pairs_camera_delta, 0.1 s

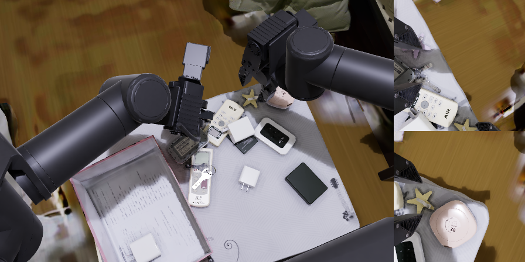R 145 -99 927, 0 30 95, 65 73 -23, 49. L -16 -38 882, 3 1 100, 98 18 -3, 54. Camera 905, 0 -30 -95

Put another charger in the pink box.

R: position x=+0 y=+0 z=+0 grip=-1 | L: position x=+21 y=+7 z=-3 rotation rx=+2.3 ry=+2.0 rz=+9.8 grip=+8
